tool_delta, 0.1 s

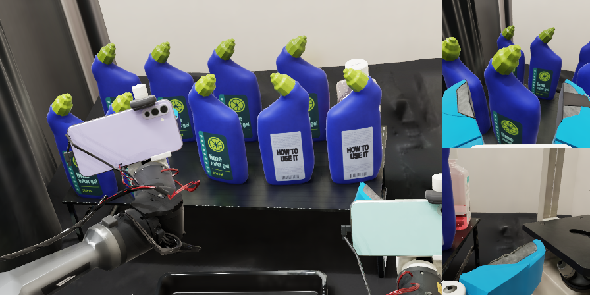R 201 647 757, 25 0 97, 97 3 -25, 141. L -234 548 898, -23 10 97, 97 2 23, 121. Camera 883, -9 57 82, 99 16 0

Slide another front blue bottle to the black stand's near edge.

R500500500500500500501 L506556459470500501501
